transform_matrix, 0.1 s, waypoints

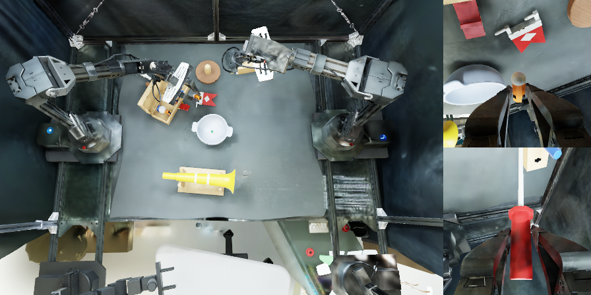R 201 -181 246, 33 -37 -87, 95 13 30, 21. L 137 75 100, -12 -57 -81, 87 -46 20, 14. Camera -266 -8 1058, 21 -1 -98, -1 -100 1
right matrix: -0.006 0.945 0.327 0.201 0.918 0.134 -0.372 -0.181 -0.395 0.298 -0.869 0.246; gripper: 0.021
left matrix: 0.484 0.867 -0.118 0.137 0.679 -0.457 -0.574 0.075 -0.552 0.198 -0.810 0.100; gripper: 0.014

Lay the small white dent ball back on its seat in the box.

right matrix: -0.027 0.971 0.236 0.265 0.893 0.130 -0.431 -0.193 -0.449 0.199 -0.871 0.253; gripper: 0.001
left matrix: 0.490 0.863 -0.121 0.156 0.780 -0.496 -0.382 0.100 -0.390 0.092 -0.916 0.080; gripper: 0.000
